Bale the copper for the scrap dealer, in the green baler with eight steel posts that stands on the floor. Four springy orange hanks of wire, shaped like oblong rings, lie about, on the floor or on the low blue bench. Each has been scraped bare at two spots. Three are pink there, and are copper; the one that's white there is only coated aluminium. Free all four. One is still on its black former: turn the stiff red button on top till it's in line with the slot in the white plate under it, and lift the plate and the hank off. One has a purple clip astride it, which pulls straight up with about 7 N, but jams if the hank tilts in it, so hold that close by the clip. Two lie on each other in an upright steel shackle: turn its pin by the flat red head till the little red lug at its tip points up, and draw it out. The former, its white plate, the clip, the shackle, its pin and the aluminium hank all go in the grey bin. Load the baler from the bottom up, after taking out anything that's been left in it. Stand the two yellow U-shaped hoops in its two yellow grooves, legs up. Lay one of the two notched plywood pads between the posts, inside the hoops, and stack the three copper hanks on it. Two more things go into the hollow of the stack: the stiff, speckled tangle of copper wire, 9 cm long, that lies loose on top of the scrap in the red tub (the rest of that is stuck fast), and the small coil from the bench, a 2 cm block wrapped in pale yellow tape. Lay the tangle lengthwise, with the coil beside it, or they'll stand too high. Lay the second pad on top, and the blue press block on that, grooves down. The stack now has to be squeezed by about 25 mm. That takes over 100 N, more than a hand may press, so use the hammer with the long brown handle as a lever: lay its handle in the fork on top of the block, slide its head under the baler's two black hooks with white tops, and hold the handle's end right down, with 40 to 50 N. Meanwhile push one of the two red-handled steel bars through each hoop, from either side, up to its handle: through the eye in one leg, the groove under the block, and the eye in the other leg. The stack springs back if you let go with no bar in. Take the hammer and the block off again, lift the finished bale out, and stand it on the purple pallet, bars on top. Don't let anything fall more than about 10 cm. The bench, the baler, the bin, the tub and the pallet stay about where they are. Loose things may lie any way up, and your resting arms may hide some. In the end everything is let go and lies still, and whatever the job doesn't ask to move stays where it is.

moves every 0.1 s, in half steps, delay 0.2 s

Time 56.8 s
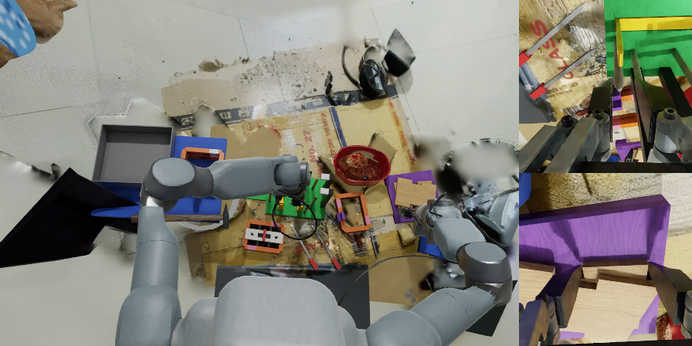C570 R645871345498595532400500494057e630727269 L543837342524597498511500599019e447720320

R498498504500500500460
R498498504502500500460
R498498504
R498498504
R500498504
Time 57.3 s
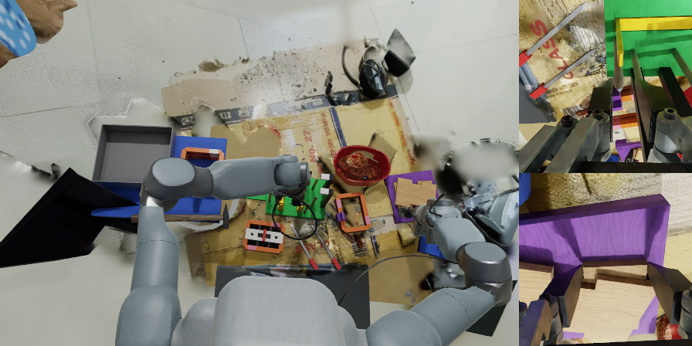C570 R645871345498595532400500494056e630727268 L543837342524597498511500599019e447720320

R500498504
R500498504
R500498504
R500498504
R500498504
R500498504
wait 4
R486500484
R474500467
R462500452
R455502447
R453504445
R453504445
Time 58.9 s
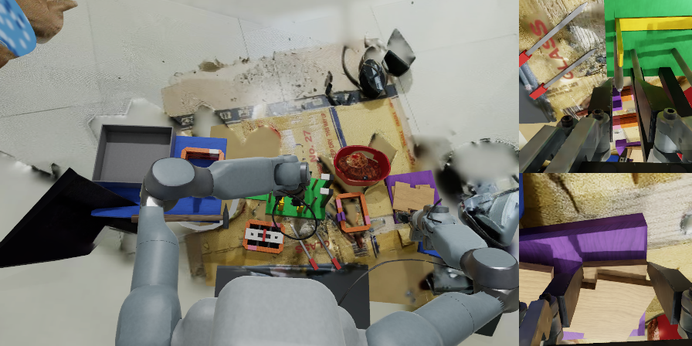C570 R641870339499594534400501495056e633724265 L543837342524597498511500599019e447720320

R460502450
R466502456
R481502472
R492504485
R499502494
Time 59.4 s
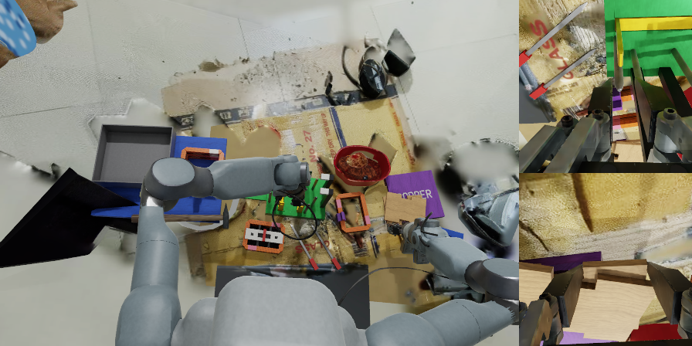C570 R632870329498594533400500494056e636721259 L543837342524597498511500599019e447720320

R501502494
R501502494
R501502494
R501502494
R502502496
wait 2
R500500498498500500515 L478488485
